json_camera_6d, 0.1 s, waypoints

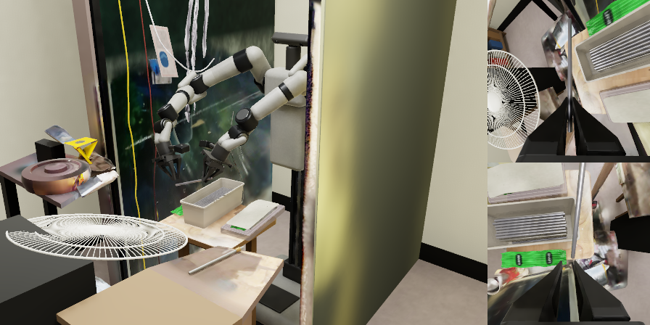R -252 53 1863, 34 94 6, -61 27 -74, 19. L -132 56 1741, -50 83 25, 72 24 65, 7. Camera 853, 0 -94 -34
{"right": {"position": [-0.252, 0.053, 1.863], "rotation": [0.717, -0.213, -0.664, -0.610, 0.270, -0.745], "gripper": 0.019}, "left": {"position": [-0.132, 0.056, 1.741], "rotation": [-0.481, -0.503, 0.718, 0.722, 0.236, 0.650], "gripper": 0.007}}

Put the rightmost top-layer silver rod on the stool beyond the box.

{"right": {"position": [-0.242, 0.045, 1.898], "rotation": [0.882, -0.187, -0.432, -0.361, 0.321, -0.876], "gripper": 0.020}, "left": {"position": [-0.133, 0.056, 1.741], "rotation": [-0.479, -0.500, 0.722, 0.723, 0.241, 0.647], "gripper": 0.000}}
